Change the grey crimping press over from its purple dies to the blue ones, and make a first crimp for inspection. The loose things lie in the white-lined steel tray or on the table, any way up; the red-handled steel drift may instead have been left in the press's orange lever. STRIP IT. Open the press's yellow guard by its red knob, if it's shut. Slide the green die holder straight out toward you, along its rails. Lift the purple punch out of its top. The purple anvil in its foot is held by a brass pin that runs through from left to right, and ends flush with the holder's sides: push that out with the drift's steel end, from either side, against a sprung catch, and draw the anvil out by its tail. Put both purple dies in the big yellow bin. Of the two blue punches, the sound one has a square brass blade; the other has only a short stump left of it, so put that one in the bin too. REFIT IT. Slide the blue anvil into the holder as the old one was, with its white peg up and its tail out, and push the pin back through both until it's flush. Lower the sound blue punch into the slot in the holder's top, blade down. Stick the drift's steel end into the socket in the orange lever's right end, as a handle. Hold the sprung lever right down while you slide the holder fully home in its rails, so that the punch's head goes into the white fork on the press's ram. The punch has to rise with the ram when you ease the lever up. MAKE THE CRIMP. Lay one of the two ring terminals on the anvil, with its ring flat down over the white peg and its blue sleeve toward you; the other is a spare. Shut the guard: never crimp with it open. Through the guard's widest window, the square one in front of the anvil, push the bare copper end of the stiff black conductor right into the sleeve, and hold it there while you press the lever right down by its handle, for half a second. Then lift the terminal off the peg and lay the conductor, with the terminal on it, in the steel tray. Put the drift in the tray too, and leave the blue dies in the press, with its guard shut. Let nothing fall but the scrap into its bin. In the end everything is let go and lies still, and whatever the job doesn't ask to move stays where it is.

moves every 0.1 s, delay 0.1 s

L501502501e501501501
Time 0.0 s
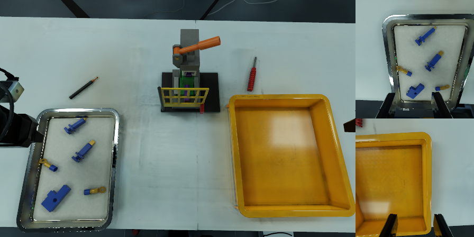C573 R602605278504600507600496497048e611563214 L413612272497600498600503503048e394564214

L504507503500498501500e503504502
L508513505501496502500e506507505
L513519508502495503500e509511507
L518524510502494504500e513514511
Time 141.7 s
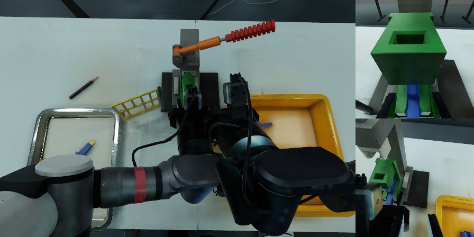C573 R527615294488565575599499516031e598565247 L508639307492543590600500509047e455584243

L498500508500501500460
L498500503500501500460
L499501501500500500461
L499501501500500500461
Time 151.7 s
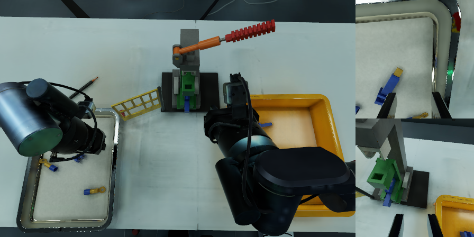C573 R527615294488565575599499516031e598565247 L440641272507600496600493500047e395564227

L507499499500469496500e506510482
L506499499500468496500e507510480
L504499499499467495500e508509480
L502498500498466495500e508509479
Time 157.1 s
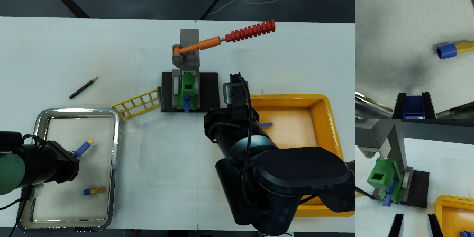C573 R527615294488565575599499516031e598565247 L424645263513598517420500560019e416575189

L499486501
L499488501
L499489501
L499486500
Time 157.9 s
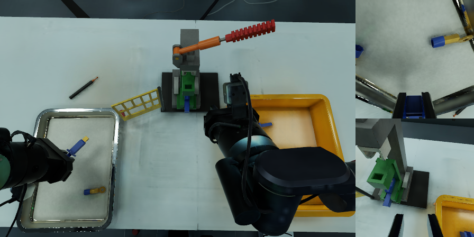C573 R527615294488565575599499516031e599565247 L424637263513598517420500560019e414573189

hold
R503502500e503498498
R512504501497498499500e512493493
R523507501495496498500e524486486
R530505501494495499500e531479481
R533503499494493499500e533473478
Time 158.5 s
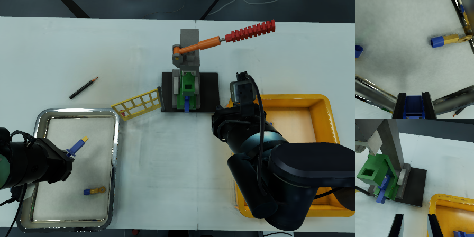C573 R533617294486568572598499521031e605561244 L424637263513598517420500560019e414573189

R533499499495493499500e531470478
R530496498497493499500e526470481
R522494498498493499500e520474485
R514496498498496499500e511483491
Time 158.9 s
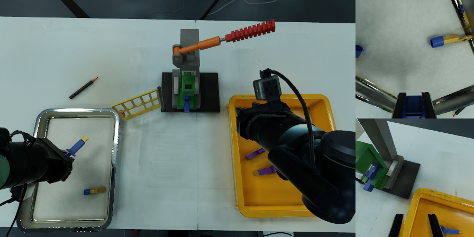C573 R545616293479572566595499532031e616550236 L424637263513598517420500560019e414573189

R505498499e504493497
hold
hold
hold
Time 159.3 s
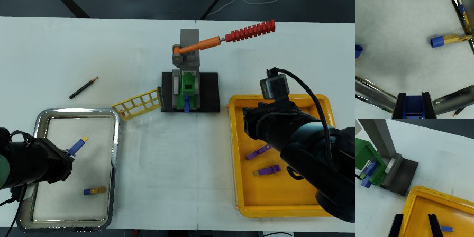C573 R547616293478573564594499534031e618547234 L424637263513598517420500560019e414574189

hold
L503500500500502500490e501501500
L510501501501509503490e503503503
L521503503501519507490e506507507
L532502506501527509490e509511512
L539498509503532511490e511513516
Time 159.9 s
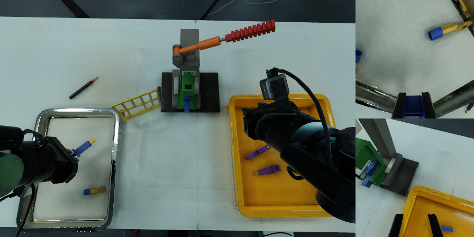C573 R547616293478573564594499534031e618547234 L429638264508598516434494574019e415575190

L542493512505535513490e513513517
L544487514506536514490e514514518
L543482515508535514490e514513519
L542478515509533513490e514511517
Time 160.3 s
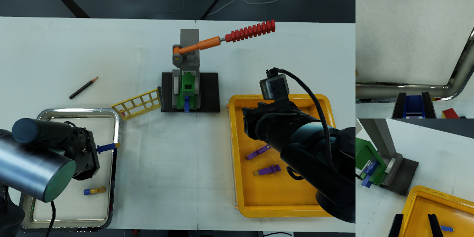C573 R547616293478573564594499534031e618547234 L444634269496598521480478596019e420580197

L537476513508529513490e513510516
L531476511508523511490e512508514
L524480508507517507490e509505510
L516488504504510504490e505503506
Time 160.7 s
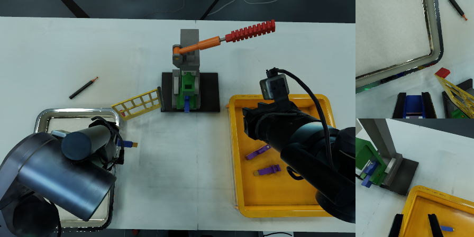C573 R547616293478573564594499534031e618547234 L456625273490593535522468592019e424583202

L507495502502504502490e503502503
L503499501
hold
hold
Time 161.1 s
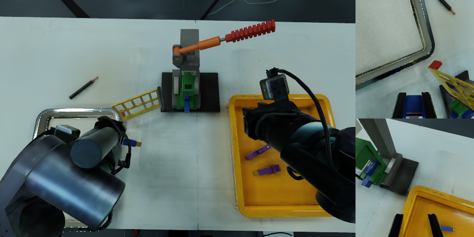C573 R547616293478573564594499534031e618547234 L459623274489592538529466590019e425584203

hold
hold
L504499503501502501490e502501503
L512498512503509504490e505504511
L523496524507517509490e510507522
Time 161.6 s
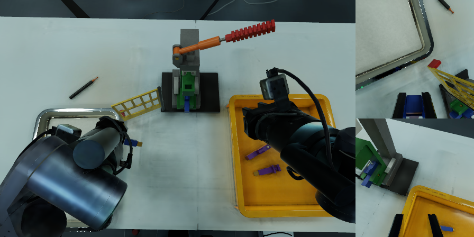C573 R547616293478573564594499534031e618547234 L460623275489591540532466588019e426585205

L535490534512524515490e515508531
L546483540516530520490e519508538
L554475542520534523490e521505541
L559467540523535527490e522502542
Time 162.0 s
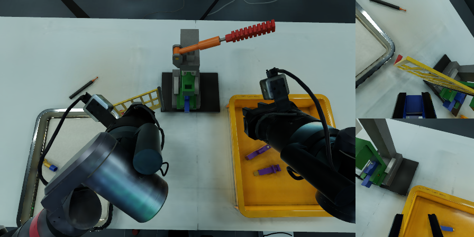C573 R547616293478573564594499534031e618547234 L475618289487579560570464562019e432587217

L560461534525533529490e523499542
L559457527526529527490e521497539
L552459518524524524490e519495533
L542467510520518520490e515495525
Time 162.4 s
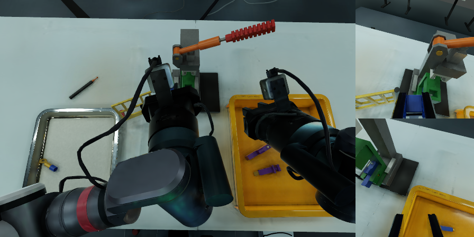C573 R547616293478573564594499534031e618547234 L498602302494548588598486514019e440587232

L526479505512511512490e509496515
L511491502505505505490e503498506
L502498501
hold
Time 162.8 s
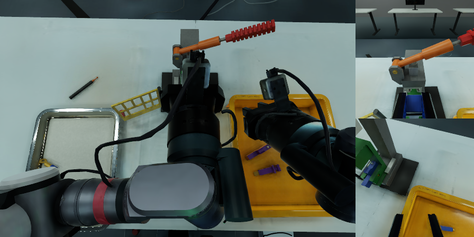C573 R547616293478573564594499534031e618547234 L507595303501534594600500499019e444586237

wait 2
L500501506
L500502512
L499501512
L498503511
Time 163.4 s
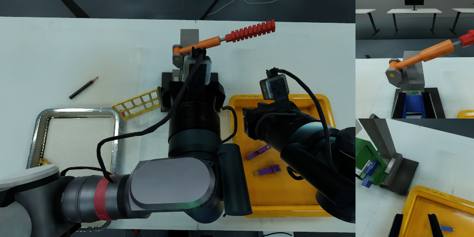C573 R547616293478573564594499534031e618547234 L507596306501534594600500499019e444586238

L499505511
L498507508
L499508504
L499509502
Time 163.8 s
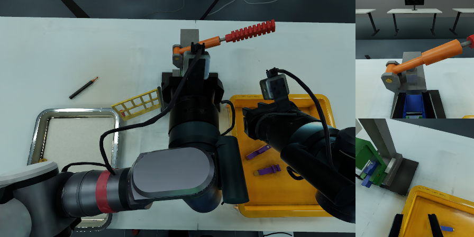C573 R547616293478573564594499534031e618547234 L507598309501534594600500499019e444585240

L499510501
L499510500
L498510500e497498506
L498511500e497497507
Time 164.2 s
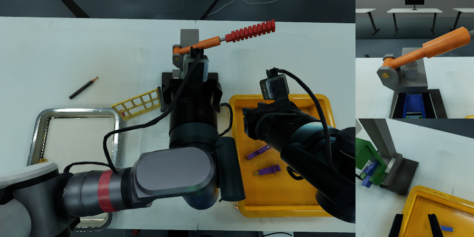C573 R547616293478573564594499534031e618547234 L507601309501534594600500499019e443585239

L499511501
L500513501
L500514501
L499509500
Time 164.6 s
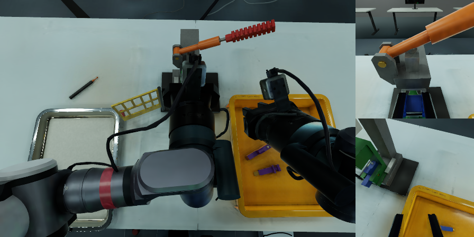C573 R547616293478573564594499534031e618547234 L507606310501534594600500499019e443585241

L500509499
L500511499e500498505
L500511499e500498506
L500507501
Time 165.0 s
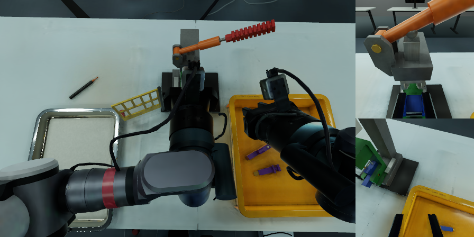C573 R547616293478573564594499534031e618547234 L507610309501534594600500499019e443585241

L499504501
hold
L500500500499500500517
L500500500499500500517
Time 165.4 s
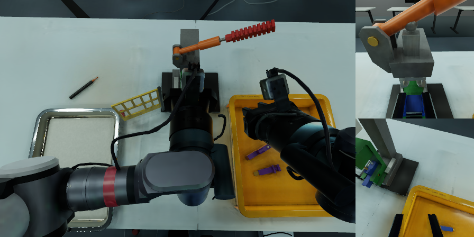C573 R547616293478573564594499534031e618547234 L507612309501534594600500499020e443584242

L499500501500500500514
hold
hold
hold
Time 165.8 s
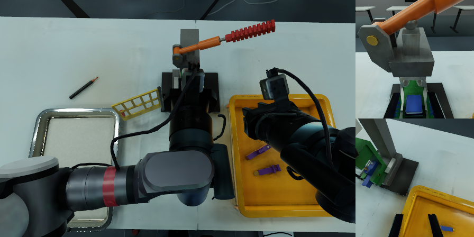C573 R547616293478573564594499534031e618547234 L507612309501534594600500499035e443584242

hold
L500501494
L500501488
L500503486
L501503486
L501503485
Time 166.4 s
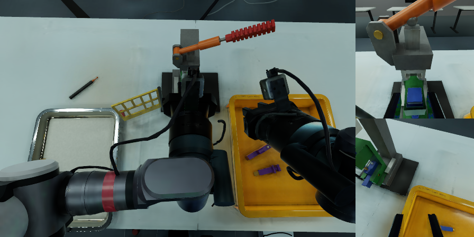C573 R547616293478573564594499534031e618547234 L507612306501534594600501499035e442585240

L501503486
L501505486
L501506485
L501506487
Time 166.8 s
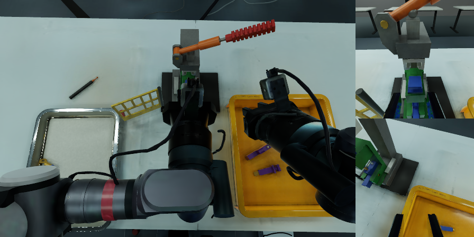C573 R547616293478573564594499534031e618547234 L506613301501534594600500499035e442586238

L501509490
L501512490501500500500
L501511491
L501512491
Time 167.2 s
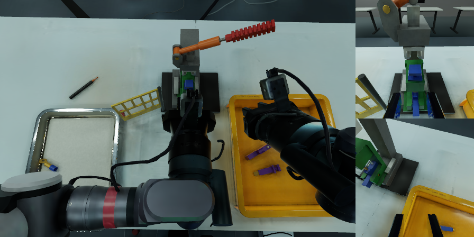C573 R547616293478573564594499534031e618547234 L506616298500533594600500500035e442586235

L501512492
L501512492500500500500
L502510493
L502510492
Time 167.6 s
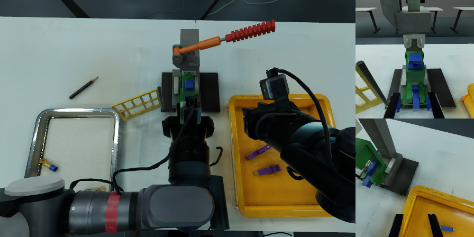C573 R547616293478573564594499534031e618547234 L506621296500532595600500500035e443587234

L501510493
L501509494500501500500
L501508495500500500465
L502508495499500500465
